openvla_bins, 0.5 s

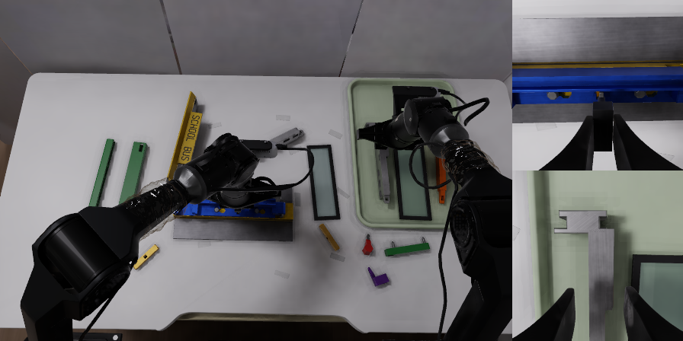R 287 -66 949, 0 12 99, 100 1 0, 32. L -36 65 867, 0 37 93, 100 2 -1, 12. Camera 929, 1 -37 -93

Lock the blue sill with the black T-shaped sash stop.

128 128 128 128 128 128 86 129 129 130 128 128 128 0
